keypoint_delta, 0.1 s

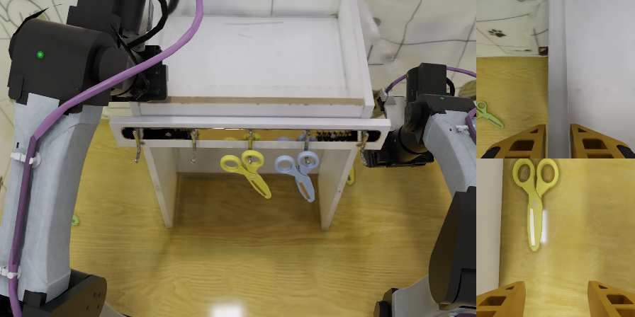R 275 781 497, -9 94 32, 99 7 8, 42. L -135 507 452, 2 78 62, 100 -1 -2, 13. Camera 895, 0 85 53, 100 0 0

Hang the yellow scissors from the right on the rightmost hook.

R482523532480492501488501505 L500500500487500500513500500
